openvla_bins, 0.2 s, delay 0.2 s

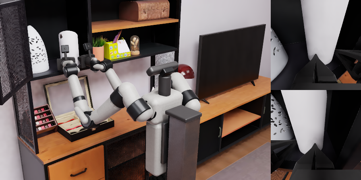R -341 -191 1900, -73 -24 64, 69 -24 69, 0. L -409 -176 1865, -19 -33 93, 98 -7 18, 0. Base. Camera 518, 0 -94 -34

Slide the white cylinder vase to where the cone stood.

128 128 128 128 128 128 0 128 128 128 128 128 128 0 128 128 128
